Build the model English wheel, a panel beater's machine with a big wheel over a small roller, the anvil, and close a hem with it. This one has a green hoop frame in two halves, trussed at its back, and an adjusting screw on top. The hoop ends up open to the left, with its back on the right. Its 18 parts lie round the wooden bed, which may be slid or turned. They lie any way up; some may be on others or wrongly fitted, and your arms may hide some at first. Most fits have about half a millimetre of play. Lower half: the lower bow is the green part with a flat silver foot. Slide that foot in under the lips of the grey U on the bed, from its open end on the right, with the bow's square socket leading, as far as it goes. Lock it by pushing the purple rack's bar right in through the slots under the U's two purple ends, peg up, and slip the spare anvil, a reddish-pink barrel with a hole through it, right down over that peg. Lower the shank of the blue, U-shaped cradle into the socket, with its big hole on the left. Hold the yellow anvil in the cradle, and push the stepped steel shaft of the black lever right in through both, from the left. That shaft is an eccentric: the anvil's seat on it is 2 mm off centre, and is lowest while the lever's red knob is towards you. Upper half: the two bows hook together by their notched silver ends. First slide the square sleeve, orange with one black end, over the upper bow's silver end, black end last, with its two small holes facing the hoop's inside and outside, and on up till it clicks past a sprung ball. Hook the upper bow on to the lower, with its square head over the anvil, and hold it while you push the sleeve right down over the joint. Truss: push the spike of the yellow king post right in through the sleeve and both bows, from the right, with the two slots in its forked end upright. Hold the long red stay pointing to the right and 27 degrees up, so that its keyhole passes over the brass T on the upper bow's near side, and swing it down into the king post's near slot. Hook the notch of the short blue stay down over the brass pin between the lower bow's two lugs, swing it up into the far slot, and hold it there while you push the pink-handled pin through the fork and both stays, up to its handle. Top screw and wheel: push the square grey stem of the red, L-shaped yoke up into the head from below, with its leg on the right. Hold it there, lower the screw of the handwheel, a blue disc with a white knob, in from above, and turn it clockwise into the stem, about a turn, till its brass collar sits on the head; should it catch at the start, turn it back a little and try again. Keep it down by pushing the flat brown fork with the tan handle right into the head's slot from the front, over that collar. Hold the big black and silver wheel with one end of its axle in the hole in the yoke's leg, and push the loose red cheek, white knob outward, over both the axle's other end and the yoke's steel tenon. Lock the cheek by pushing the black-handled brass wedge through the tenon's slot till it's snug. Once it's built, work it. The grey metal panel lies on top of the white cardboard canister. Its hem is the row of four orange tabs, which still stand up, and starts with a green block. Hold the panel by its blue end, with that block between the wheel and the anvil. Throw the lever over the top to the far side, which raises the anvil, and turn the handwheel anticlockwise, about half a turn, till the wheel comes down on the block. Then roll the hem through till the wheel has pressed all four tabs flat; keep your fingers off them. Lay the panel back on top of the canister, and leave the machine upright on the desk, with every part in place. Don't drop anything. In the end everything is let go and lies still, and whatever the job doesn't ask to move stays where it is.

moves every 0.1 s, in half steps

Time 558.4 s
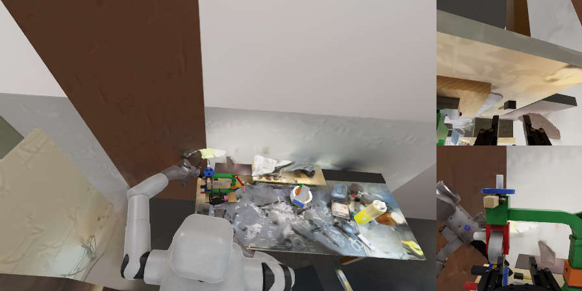C549 R503753387487491599599497513036e580756282 L497787426562576520467502594033e418702352

L503506507502504506500
L501500506
L495500504
hold
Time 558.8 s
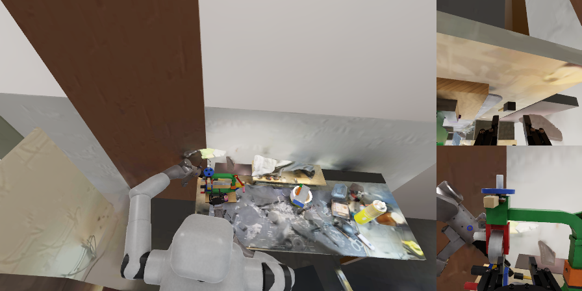C549 R503753387487491599599497513036e580756282 L497787426561577520468501595033e420703352

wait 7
L510512504
L520524507503500501500
L528534503
L526536504
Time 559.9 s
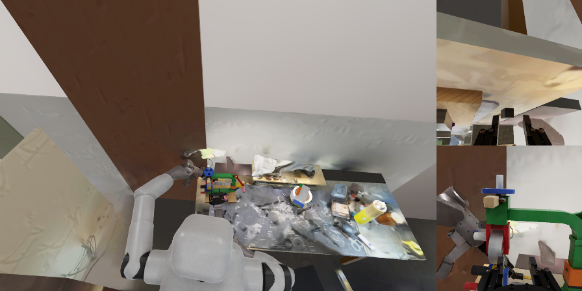C549 R503753387487491599599497513036e580756282 L501791428560577521468499595033e425705352

L516524502498500501490
L506512498498500501490
L501506497498500501483
L503508497498500501488
